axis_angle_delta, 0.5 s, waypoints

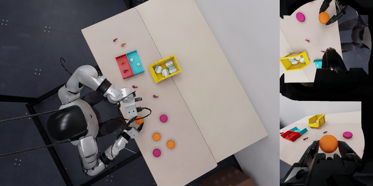R 256 -130 89, 86 41 -31, 37 -91 -18, 49. L 257 -20 202, -1 -21 -98, -98 18 -2, 0. Camera 290 -60 1077, 3 8 -100, 92 -40 0

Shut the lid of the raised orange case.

right position: 0.7 -2.0 -3.3; rotation: -0.32 0.47 -0.82 24.2; gripper: 0.6
left position: 0.0 0.0 0.0
